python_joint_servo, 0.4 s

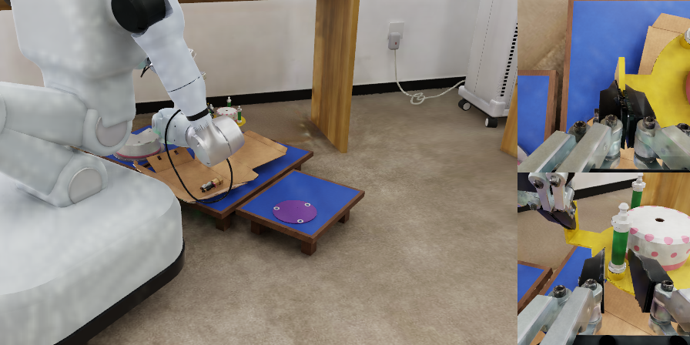R joints -46 68 -38 93 31 2 45, 499 48 282, 93 25 -26, 26 -97 0, 20. L joints 16 -53 40 -99 -95 22 -62, 559 117 270, 61 0 -79, 0 -100 0, 4. Camera -823 -1100 959, 73 51 -46, 58 -82 0
right.servo_j([-0.796, 1.195, -0.655, 1.616, 0.539, 0.032, 0.779])
right.gripper.move(0.020)
left.servo_j([0.274, -0.920, 0.697, -1.733, -1.666, 0.376, -1.085])
left.gripper.move(0.004)

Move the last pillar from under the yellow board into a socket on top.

right.servo_j([-0.812, 1.177, -0.663, 1.649, 0.529, 0.023, 0.797])
right.gripper.move(0.028)
left.gripper.move(0.000)
